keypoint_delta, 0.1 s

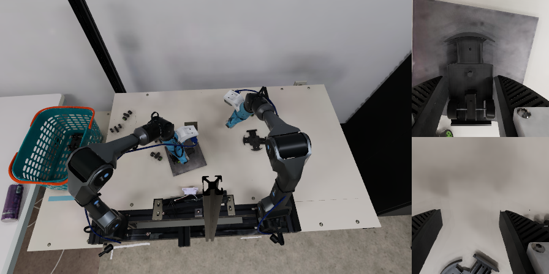R 128 854 595, -17 92 36, 71 -14 69, 67. L -107 877 427, 18 98 9, 48 -1 -88, 49. Camera 1061, -1 86 50, 100 1 0

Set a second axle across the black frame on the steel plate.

R556496556505505472510511482 L500511505484501496522501483
